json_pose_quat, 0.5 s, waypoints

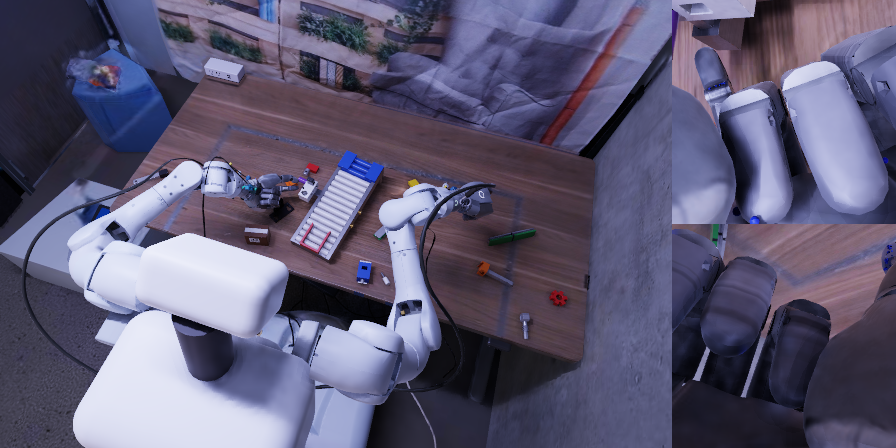R 628 -346 160, 34 4 -94, -25 97 -5, 52, tips -55 -133 241, -52 -198 242, -19 -135 144, 4 -133 146, 21 -137 140. L 554 155 96, 36 -93 -12, -5 11 -99, 23, tips -79 149 215, -79 181 216, -35 142 114, -14 142 110, 7 145 107. Camera -170 -242 1221, 48 18 -86, 34 -94 0
{"right": {"position": [0.628, -0.346, 0.160], "rotation": [0.175, -0.129, 0.976, -0.004], "gripper": 0.052, "thumb": [-0.055, -0.133, 0.241], "index": [-0.052, -0.198, 0.242], "middle": [-0.019, -0.135, 0.144], "ring": [0.004, -0.133, 0.146], "little": [0.021, -0.137, 0.140]}, "left": {"position": [0.554, 0.155, 0.096], "rotation": [0.118, -0.141, 0.734, -0.654], "gripper": 0.023, "thumb": [-0.079, 0.149, 0.215], "index": [-0.079, 0.181, 0.216], "middle": [-0.035, 0.142, 0.114], "ring": [-0.014, 0.142, 0.110], "little": [0.007, 0.145, 0.107]}}

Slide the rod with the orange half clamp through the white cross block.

{"right": {"position": [0.504, -0.431, 0.079], "rotation": [0.010, 0.069, 0.996, 0.060], "gripper": 0.051}, "left": {"gripper": 0.026, "thumb": [-0.079, 0.150, 0.215], "index": [-0.078, 0.181, 0.216]}}
